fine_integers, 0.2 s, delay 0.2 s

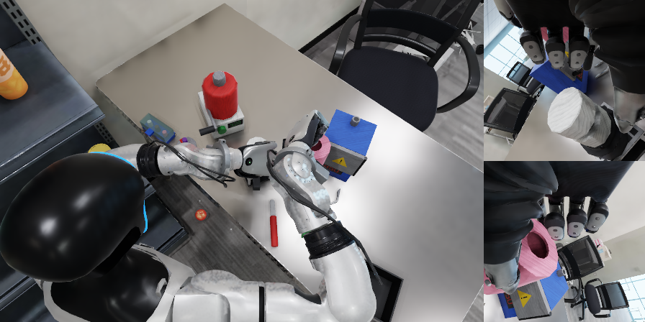R 334 -246 243, 18 -49 -85, -95 -30 -3, 64, tips 4 -65 140, 1 -151 136, 15 -88 86, 26 -92 78, 38 -100 70. L 319 -128 144, 41 15 -90, 30 -95 -2, 70, tips -3 62 132, -4 155 130, 11 95 81, 26 99 78, 41 102 69. Camera 1 -184 781, 43 13 -89, 28 -96 0
33365,-24567,24251,22236,-16452,6515,6428,369,-6461,14047,129,-15130,13572,1492,-8785,8560,2626,-9237,7788,3800,-10012,6977,31865,-12775,14417,-29457,-4426,-6716,6966,-343,6167,13163,-403,15541,12974,1111,9504,8109,2611,9913,7768,4051,10245,6860

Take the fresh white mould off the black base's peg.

33338,-24577,24245,22235,-16452,6491,4405,345,-6419,14047,145,-15101,13580,1492,-8785,8560,2626,-9237,7788,3799,-10013,6973,35157,-11698,16516,-30351,-6717,-1889,7283,-313,6239,13173,-403,15541,12974,1111,9504,8109,2611,9913,7768,4051,10245,6860
